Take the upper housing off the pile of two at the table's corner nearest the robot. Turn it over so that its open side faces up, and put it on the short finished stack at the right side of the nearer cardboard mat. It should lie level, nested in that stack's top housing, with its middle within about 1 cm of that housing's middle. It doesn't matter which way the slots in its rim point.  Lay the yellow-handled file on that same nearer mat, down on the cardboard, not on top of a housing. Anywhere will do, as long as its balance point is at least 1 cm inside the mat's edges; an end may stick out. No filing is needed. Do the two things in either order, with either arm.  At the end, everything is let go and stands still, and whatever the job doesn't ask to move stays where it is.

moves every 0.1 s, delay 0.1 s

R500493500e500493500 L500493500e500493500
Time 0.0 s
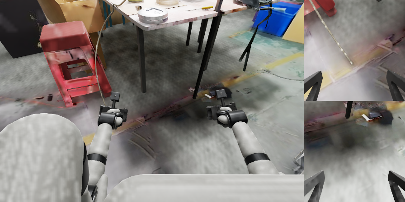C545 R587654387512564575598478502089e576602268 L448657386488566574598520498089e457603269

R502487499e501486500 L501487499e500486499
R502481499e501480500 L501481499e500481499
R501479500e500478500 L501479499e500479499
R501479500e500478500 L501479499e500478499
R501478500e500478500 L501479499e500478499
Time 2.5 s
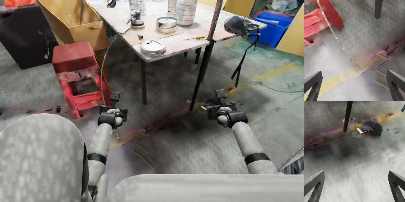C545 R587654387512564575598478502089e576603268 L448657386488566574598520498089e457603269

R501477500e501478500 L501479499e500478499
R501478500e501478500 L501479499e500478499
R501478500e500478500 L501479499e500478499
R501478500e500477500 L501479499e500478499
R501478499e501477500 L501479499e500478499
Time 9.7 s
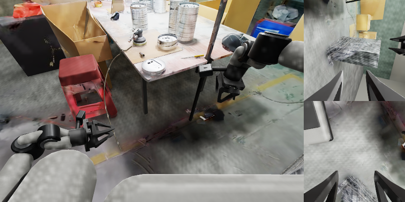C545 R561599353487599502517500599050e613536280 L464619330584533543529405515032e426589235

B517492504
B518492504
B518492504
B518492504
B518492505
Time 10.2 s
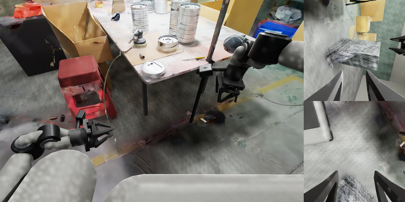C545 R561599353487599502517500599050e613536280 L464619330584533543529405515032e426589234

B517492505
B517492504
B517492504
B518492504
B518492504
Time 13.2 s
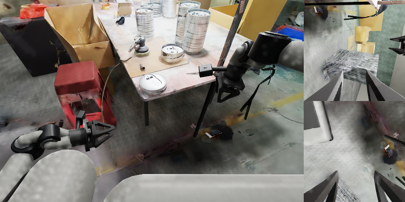C545 R561599353487599502517500599050e613536280 L464619330584533543529405515032e426589235

B518492504
B517492504
B517492505
B517492505
B517492504
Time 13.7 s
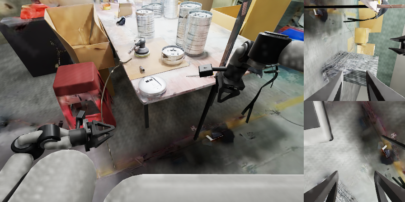C545 R561599353487599502517500599050e613536280 L464619330584533543529405515032e426589235

B517492504
B518492504
B518492505
B518492505
B518492505
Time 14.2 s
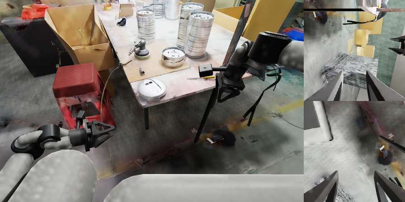C545 R561599353487599502517500599050e613536280 L464619330584533543529405515032e426589235

B517492504
B517492504
B517492504
B517492504
B517492504
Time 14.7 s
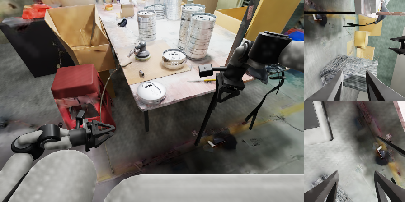C545 R561599353487599502517500599050e613536280 L464619330584533543529405515032e426589235

B517492504
B518492505
B518492505
B518492504
B517492504
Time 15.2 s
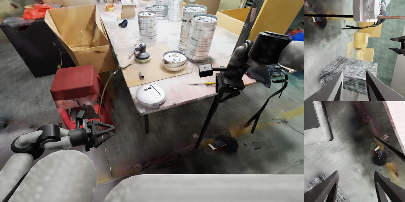C545 R561599353487599502517500599050e613536280 L464619330584533543529405515032e426589234

B517492504
B517492504
B517492505
B518492505
B518492505
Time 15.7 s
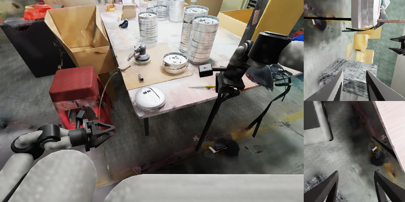C545 R561599353487599502517500599050e613536280 L464619330584533543529405515032e426589235

B518492504
B517492504
B517492504
B517492504
B517492505
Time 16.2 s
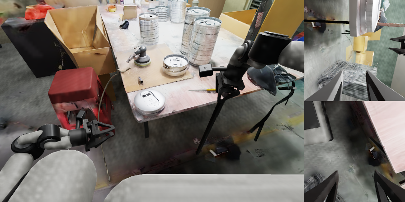C545 R561599353487599502517500599050e613536280 L464619330584533543529405515032e426589235

B518492505
B518492505
B518492504
B517492504
B517492504
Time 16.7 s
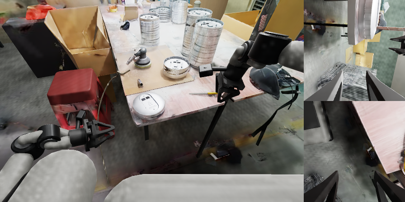C545 R561599353487599502517500599050e613536280 L464619330584533543529405515032e426589234

B517493504
B517493504
B517492505
B517492505
B517492504
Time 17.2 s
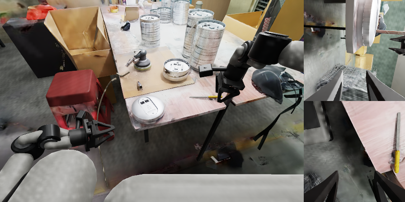C545 R561599353487599502517500599050e613536280 L464619330584533543529405515032e426589235

B518492504
B518492504
B518492505
B518492505
B517492504
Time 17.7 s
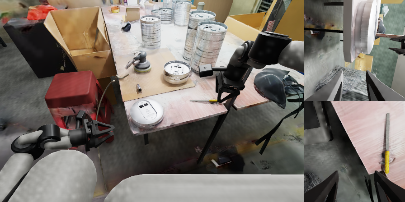C545 R561599353487599502517500599050e613536280 L464619330584533543529405515032e426589235

B517492504
B517492504
B513494503
B508496502
hold
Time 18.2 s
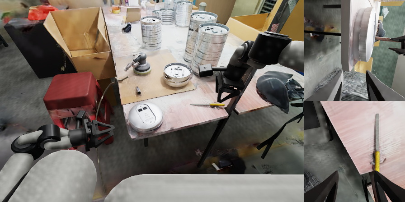C545 R561599353487599502517500599050e613536280 L464619330584533543529405515032e426589234

hold
hold
hold
R501506504499499499484 L501499501
R503512509499499497484 L502499503
R504523514499498496492 L503500505e487485504
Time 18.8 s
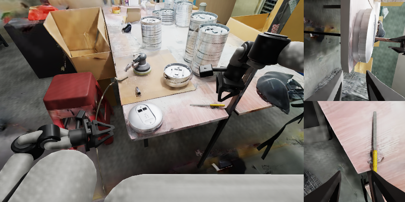C545 R563601355488599502517500599037e613537281 L464619330584533543529405515032e426589235

R502528518499496495500 L504500507e483481506
R504532520499496495500 L505501505
R503532519498496495500 L506503504498501501500
R501525515499497496500 L506501506
R499521509498497498500 L504498509e492489510
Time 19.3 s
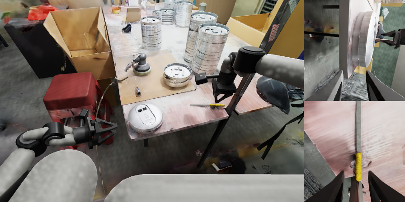C545 R567614365498600501512499599033e607543288 L466619333584533543529406515032e422584237

R497511504 L503499507e491488508
R498504500 L502498504
R498501499 L502498503
L501499502
R499501499
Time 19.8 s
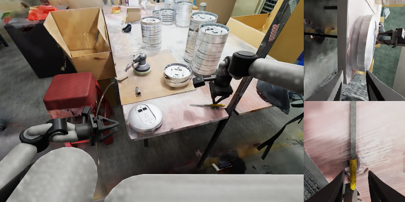C545 R567618367499600500509500600033e605546290 L467619335584534543530406515032e419582239

hold
hold
hold
hold
hold
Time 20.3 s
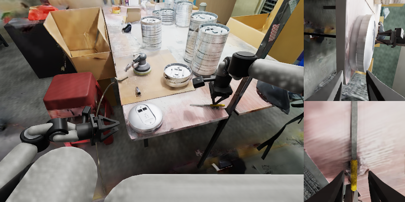C545 R566618366499600499509501600033e605546290 L467619335584533542530406515032e419582240

hold
R499502499500501500495
R498505499501501500495
R498505500
R498505499
R497504500
R497504500
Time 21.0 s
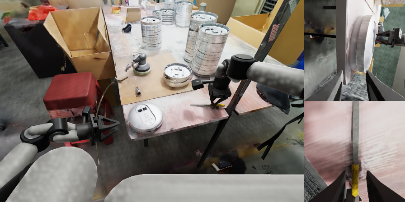C545 R566621366499600499510501600028e605547290 L467619336584533543530406515032e419582240

R498505500
R499506500
R500504499500502500500
R499504499
R499505500
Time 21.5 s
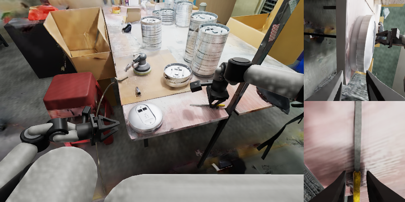C545 R564623365499600499510501599028e604549290 L467619336584533543530406515032e419582240

R499506501
R500506500
R500505501
R500505501
R500505501
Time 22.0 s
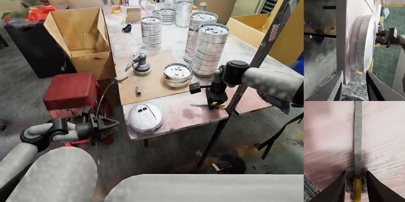C545 R564626365498600499511501599028e603551291 L467619336584533543530406515032e419582240

R500500500
hold
R500500499
R500499499
hold
R500498499
R500497499
R499497499500499500471
R500497500500500500472
R500497501500500500486
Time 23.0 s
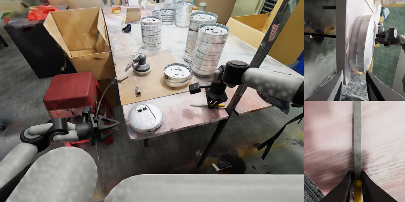C545 R564626365499600499511501599012e603550291 L467619336584533543530406515032e419582240

R500497501500500500491
R500497501500500500491
R500498500500500500491
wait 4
R500498501
R500498501
hold
hold
hold
R500494500
R500490500
R491481502502500500491
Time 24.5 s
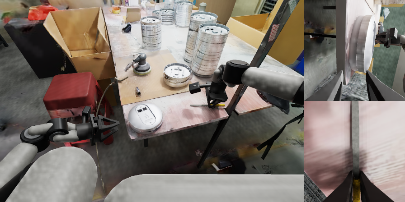C545 R564625365499600499511501599010e603550291 L467619336584533543530406515032e419582240

R482473504504501500491
R468472508508501501491
R458476511510502501491
R452485514511501500491
R452488517512501500491
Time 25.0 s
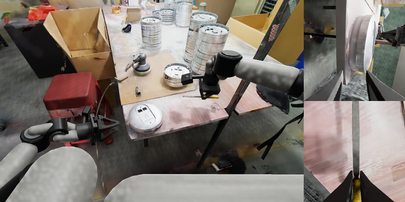C545 R552614369499600510514490598010e599548294 L467619336584533543530406515032e419582240

R453492521513502500491
R455497523512502500491
R455502523512502500491
R454504523512502500491
R456510520509502500491
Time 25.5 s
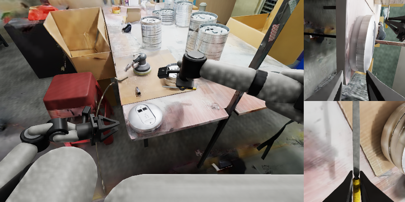C545 R530611381501595533518468593010e584554303 L467619336584533543530406515032e419582240

R460514518507501500491
R468518517504501501491
R473522516
R482517512
R487511507
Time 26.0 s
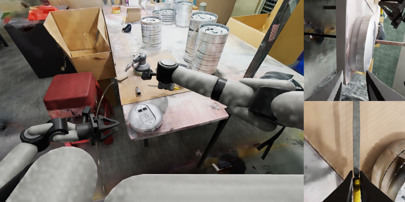C545 R515619390503592540520460590010e567561307 L467619336584533543530406515032e419582240

R493504503
R497501501
hold
hold
R500504500501500500491
R500506501
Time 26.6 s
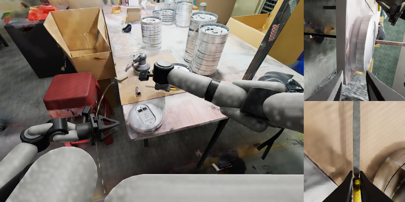C545 R513621391502591540520460590010e563562307 L467619336584533543530406515032e419582240

R499506500
R500505500
R500505501
R500506500
R500507500
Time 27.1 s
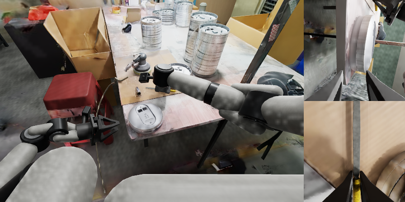C545 R513624391502591541519459589010e563564307 L467619336584533543530406515032e419582240

R499507500
R500509499
R500500500500500500491
R500500500
hold
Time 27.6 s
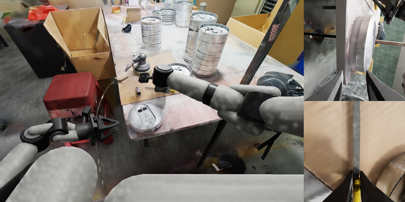C545 R512624392502591542520458589010e562565307 L467619336584533543530406515032e419582240

hold
R500500499500500500514
R500499499500500500513
R500499499500500500511
R500498499
R499499498
R499499498
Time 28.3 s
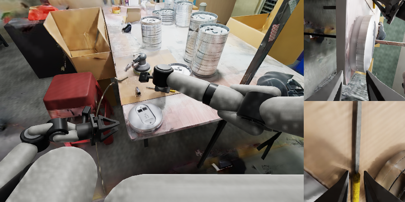C545 R512624393502590544520457588021e562565307 L467619336584533543530406515032e419582240

R499499498
hold
R499500498
hold
hold
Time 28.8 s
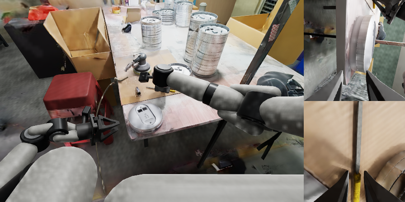C545 R512624393502590543520457588021e562564307 L467619336584533543530406515032e419582240

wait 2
R500495499
R500490497
R500481492499500502500
R502471491500501503500
R504472485498502510500
R505480479496502516500
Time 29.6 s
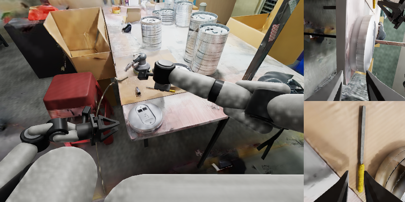C545 R511617387497591541522461590021e567563306 L467619336584533543530406515032e419582240

R510489474494503519500
R511498469493504520500
R510502464492504521479
R508503463493504522479
R509507460493504522492
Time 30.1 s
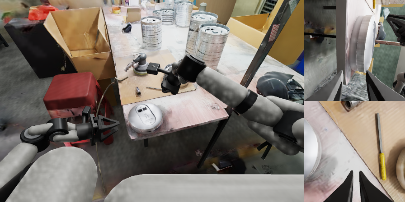C545 R512609372465588532535481592004e583574296 L467619336584533543530406515032e419582240

R509510457493504521500
R507511467494503515500
R504508480497502509500
R503503494499501504500
R502498500
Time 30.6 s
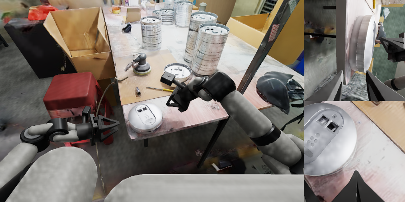C545 R514613356443578525542502591000e589589279 L467619336584533543530406515032e419582240

R503498503
R503497504
R502497504
R502498504
R501498503
R501498502
hold
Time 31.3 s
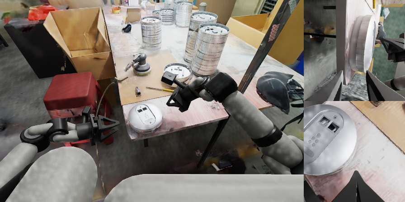C545 R514612356442578525542502591000e590589278 L467619336584533543530406515032e419582240

hold
R500502501 L503499501
R499504501 L506499502
R497505500 L507499503
R496508499 L508499503
R497506499500501500500 L505499503
R496506498 L505500503501501500500e496494505
